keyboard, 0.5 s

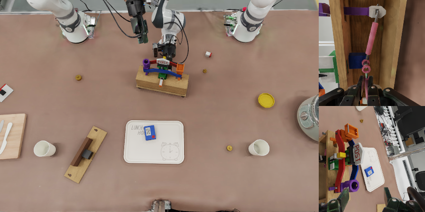R -88 747 571, 19 56 -80, -23 -77 -59, 60. L 35 979 522, -2 13 -99, -3 99 13, 8. Camera 1050, -2 94 33, 100 2 0

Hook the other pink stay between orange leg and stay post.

L> s1 x8
